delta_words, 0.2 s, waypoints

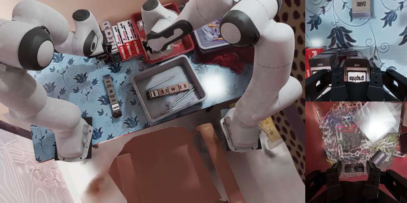R 16 1160 670, 9 99 -7, 98 -8 21, 49. L -267 1128 619, 5 100 0, -96 5 -27, 38. Camera 1201, -1 95 31, 100 1 0

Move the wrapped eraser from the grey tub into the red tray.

R right 1 up 1 near 2 tipaway 0 close 1 L right 0 tipaway 0 close 38
